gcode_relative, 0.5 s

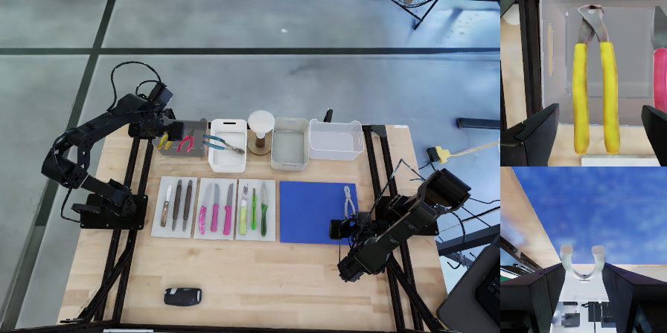R -21 -309 54, 71 0 -70, 0 100 0, 39. L 247 348 117, 20 1 -98, -5 -100 -2, 59. Camera -290 25 1024, 43 1 -90, 2 -100 0

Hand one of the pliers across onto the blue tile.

T1 G91 G1 X0.8 Y-2.8 Z-7.3 A-0.5 B-0.1 C-0.7 S0.0
T2 G91 G1 X3.9 Y0.5 Z-11.5 A-0.1 B-0.3 C0.8 S59.7
